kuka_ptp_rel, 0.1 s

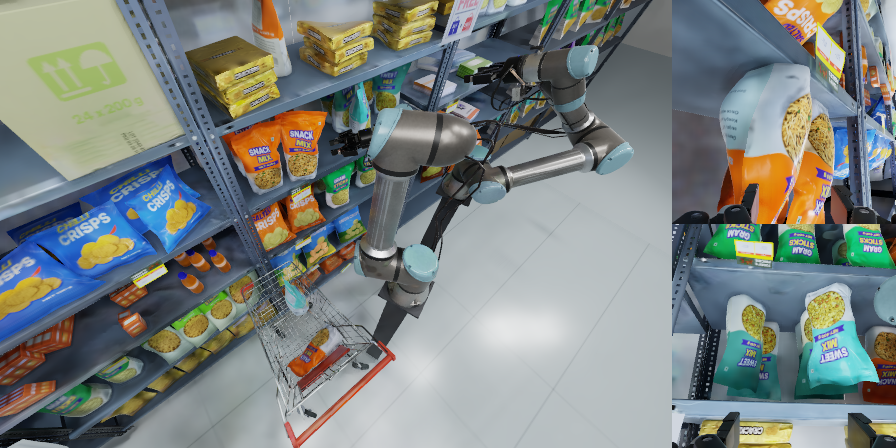R joints 127 -160 123 -104 -136 29, 130 -283 393, 87 -26 -42, 28 96 -1, 79. L joints 20 -76 103 -62 -23 -146, 503 36 140, 75 62 -23, -63 77 0, 56. Camera 5 788 844, 32 -50 -81, -84 -54 0

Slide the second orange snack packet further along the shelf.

R: GRIP(80.2)
L: PTP_REL {A1 0.57, A2 -1.40, A3 2.85, A4 -7.96, A5 -1.09, A6 5.91}
L: GRIP(55.6)
